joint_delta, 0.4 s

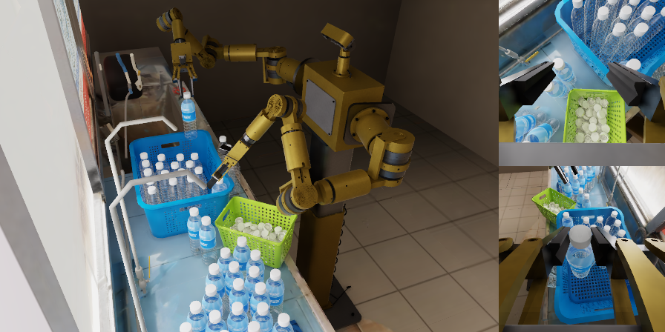R joints -5 46 72 -62 91 116 -42, 511 -247 452, 11 75 -65, 99 -14 0, 29. L joints -1 72 -40 -98 -67 110 -40, 523 182 314, 44 -34 -83, -66 -75 -4, 72. Camera 782 1238 1110, -28 -77 -56, -94 34 0

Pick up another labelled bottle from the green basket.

R455410538516491506450486 L608429548399656479324504
